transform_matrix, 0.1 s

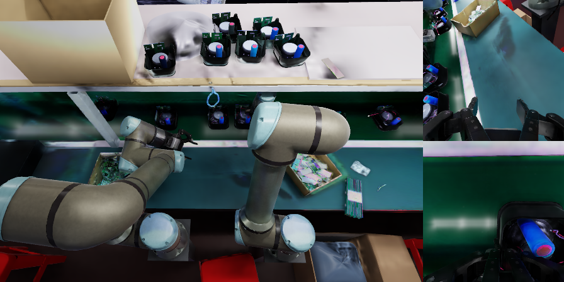R 609 -164 42, 34 0 -94, 0 100 0, 4. L 349 147 131, 7 -66 -74, -87 32 -37, 65. Camera -126 37 1038, 50 2 -86, 2 -100 -2
right matrix: -0.939 0.001 0.343 0.609 0.001 1.000 0.000 -0.164 -0.343 0.000 -0.939 0.042; gripper: 0.004
left matrix: -0.488 -0.870 0.071 0.349 -0.674 0.323 -0.665 0.147 0.555 -0.372 -0.744 0.131; gripper: 0.065

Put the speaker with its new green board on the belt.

right matrix: -0.938 0.002 0.346 0.610 0.002 1.000 -0.001 -0.164 -0.346 0.000 -0.938 0.040; gripper: 0.000
left matrix: -0.495 -0.866 0.072 0.348 -0.671 0.329 -0.664 0.149 0.552 -0.377 -0.744 0.131
